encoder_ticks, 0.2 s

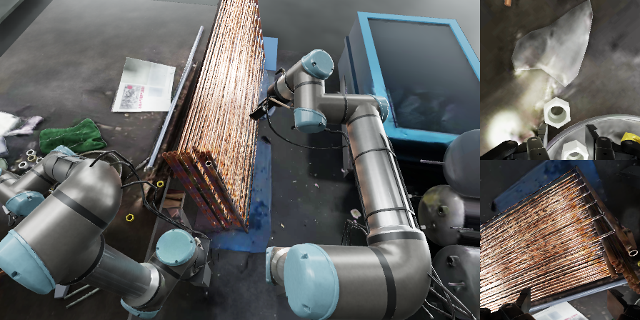R joints 95 -101 101 -108 -66 -51, 457 31 361, 26 43 -87, -86 50 -1, 87. L joints 156 -78 111 -121 -100 107, 129 748 76, 15 -10 -98, 65 76 2, 47. Camera -164 45 1037, 51 4 -86, 11 -99 2
3123,894,3198,819,1299,1466,87,3821,1162,3315,666,912,3262,47

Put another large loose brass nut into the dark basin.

3123,894,3198,819,1299,1466,87,3882,1172,3324,655,854,3182,57
